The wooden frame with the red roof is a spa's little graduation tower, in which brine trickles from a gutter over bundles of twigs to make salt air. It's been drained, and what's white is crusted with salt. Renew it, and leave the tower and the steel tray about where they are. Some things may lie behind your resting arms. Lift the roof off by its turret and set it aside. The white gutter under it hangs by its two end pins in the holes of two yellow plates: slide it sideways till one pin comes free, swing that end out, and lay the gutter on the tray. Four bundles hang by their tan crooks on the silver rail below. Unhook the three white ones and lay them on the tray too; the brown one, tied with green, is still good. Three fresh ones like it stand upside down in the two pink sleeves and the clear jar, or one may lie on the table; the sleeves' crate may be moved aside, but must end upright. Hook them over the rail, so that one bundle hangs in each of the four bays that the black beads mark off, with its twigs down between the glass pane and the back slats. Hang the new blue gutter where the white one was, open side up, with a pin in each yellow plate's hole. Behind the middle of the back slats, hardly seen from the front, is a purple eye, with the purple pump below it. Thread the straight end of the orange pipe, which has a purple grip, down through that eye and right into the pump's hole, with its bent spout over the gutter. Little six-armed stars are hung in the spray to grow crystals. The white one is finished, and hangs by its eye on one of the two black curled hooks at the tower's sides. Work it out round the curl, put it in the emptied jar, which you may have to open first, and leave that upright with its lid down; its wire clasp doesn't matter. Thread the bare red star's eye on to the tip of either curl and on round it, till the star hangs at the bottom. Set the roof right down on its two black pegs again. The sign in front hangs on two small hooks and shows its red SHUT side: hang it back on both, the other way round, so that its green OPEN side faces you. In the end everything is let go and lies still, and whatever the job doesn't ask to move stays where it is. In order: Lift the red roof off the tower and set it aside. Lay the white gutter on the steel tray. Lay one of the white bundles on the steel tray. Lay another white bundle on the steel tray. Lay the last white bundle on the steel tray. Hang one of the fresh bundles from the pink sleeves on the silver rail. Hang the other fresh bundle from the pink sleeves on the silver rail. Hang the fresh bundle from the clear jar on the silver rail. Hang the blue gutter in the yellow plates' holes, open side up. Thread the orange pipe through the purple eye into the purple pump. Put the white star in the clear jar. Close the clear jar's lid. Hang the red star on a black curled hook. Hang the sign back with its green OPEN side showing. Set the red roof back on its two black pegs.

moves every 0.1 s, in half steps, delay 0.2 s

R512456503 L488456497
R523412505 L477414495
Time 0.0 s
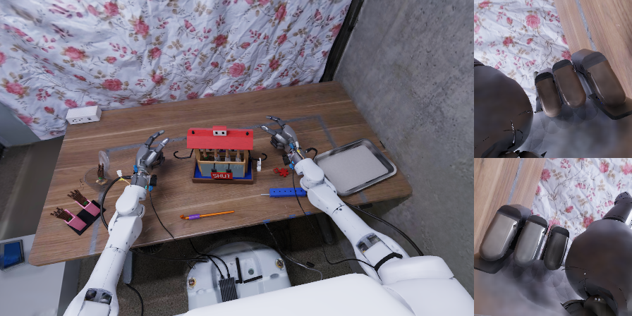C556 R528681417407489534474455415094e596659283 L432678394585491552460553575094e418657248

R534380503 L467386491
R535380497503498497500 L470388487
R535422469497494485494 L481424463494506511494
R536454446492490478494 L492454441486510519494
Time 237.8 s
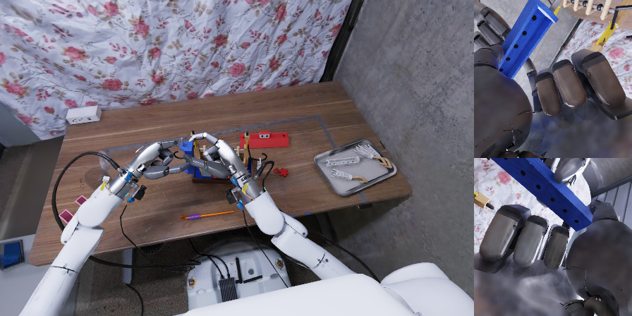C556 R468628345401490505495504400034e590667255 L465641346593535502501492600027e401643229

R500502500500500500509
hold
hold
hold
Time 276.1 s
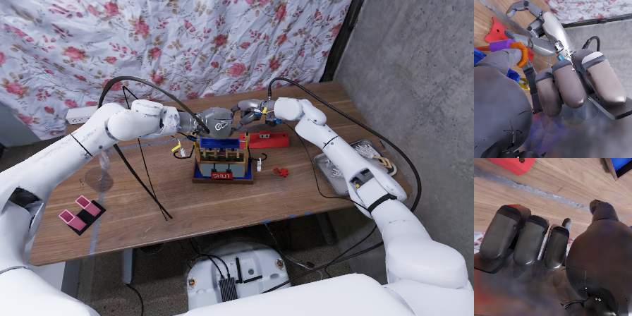C556 R496679415448583480517488402036e589635317 L485651386495556583597483518000e397598284

L500516498
L500516498
L500516498
L500514498
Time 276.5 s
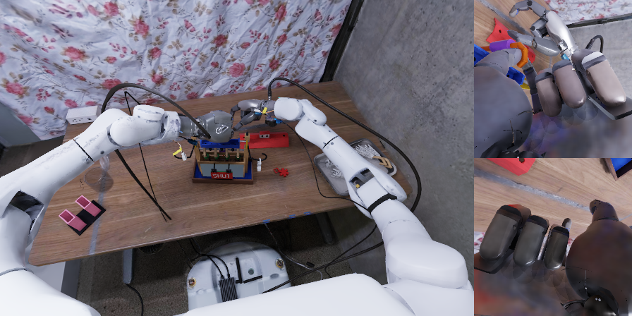C556 R496679415448583480517488402036e589635317 L485654386495555583597483518000e397600283

L500514498
L500516500
L500516500
L502516498
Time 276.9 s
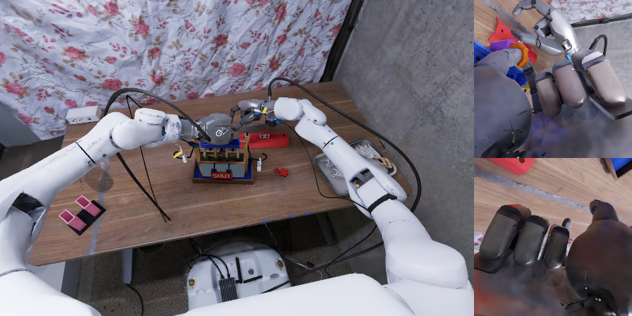C556 R496679415448583480517488402036e589635317 L485657386495555583597483518000e397601283

L504514499
L504516499
L502510498
L502504498
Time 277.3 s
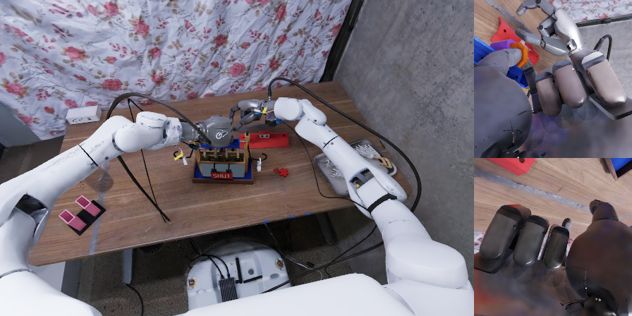C556 R496679415448583480517488402036e589635317 L485660386494555583597483518000e397602283

hold
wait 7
L500502502498500502500
L502504502495500503500
L502504502495500505500
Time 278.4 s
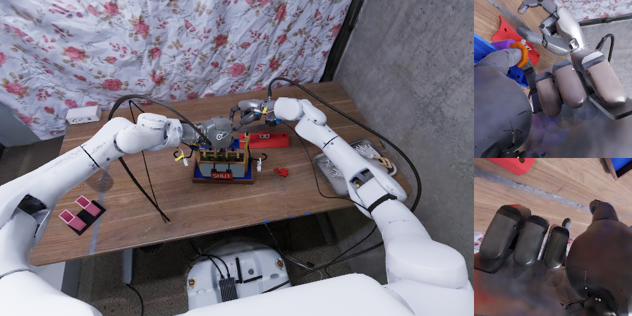C556 R496679415448583480517488402036e589635317 L485661386495556583597483518000e398602283

L499504504
L497506503
L498508502
L500508500
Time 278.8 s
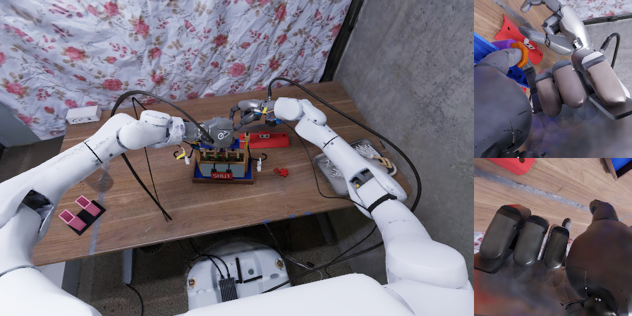C556 R496679415448583480517488402036e589635317 L486662386494558581597486518000e399602285

L500510500
L500512500
L500512498
L500510498
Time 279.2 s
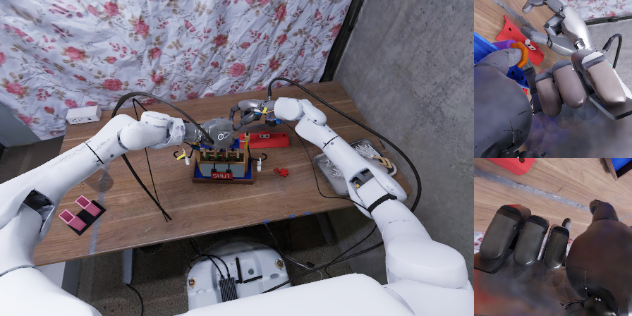C556 R496679415448583480517488402036e589635317 L486664386493558581597486518000e399603285

L500506498
hold
hold
hold
